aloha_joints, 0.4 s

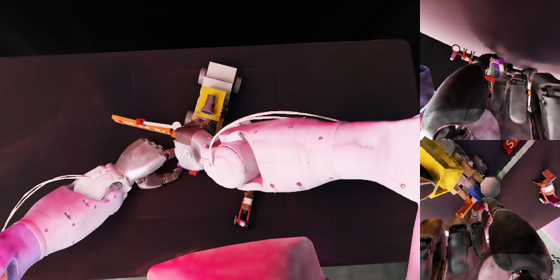R joints 117 -11 -48 102 -112 3 -11, 406 28 110, 42 -16 -89, -37 -93 -1, 16, tips -49 -76 197, -45 -100 197, -28 -75 101, -8 -76 93, 11 -84 84. L joints 66 -45 -22 78 -87 -40 25, 377 81 18, -4 -67 -74, 89 -36 28, 13, tips -44 84 192, -44 105 191, -28 79 97, -7 80 91, 12 87 82. Camera 240 24 946, 20 -2 -98, -11 -99 0
[1.159, -0.785, -0.392, 1.355, -1.523, -0.697, 0.439, 0.13, -0.044, 0.084, 0.192, -0.044, 0.105, 0.191, -0.028, 0.079, 0.097, -0.007, 0.080, 0.091, 0.012, 0.087, 0.082, 2.043, -0.192, -0.844, 1.773, -1.963, 0.052, -0.197, 0.17, -0.049, -0.076, 0.197, -0.045, -0.100, 0.197, -0.028, -0.075, 0.101, -0.008, -0.076, 0.093, 0.011, -0.084, 0.084]

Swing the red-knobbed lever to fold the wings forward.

[1.164, -0.731, -0.371, 1.284, -1.490, -0.665, 0.466, 0.00, -0.044, 0.084, 0.192, -0.044, 0.105, 0.191, -0.028, 0.079, 0.096, -0.007, 0.080, 0.091, 0.012, 0.087, 0.082, 2.038, -0.200, -0.854, 1.710, -1.976, 0.017, -0.143, 0.17, -0.049, -0.076, 0.197, -0.045, -0.100, 0.197, -0.028, -0.075, 0.101, -0.008, -0.076, 0.093, 0.011, -0.084, 0.084]
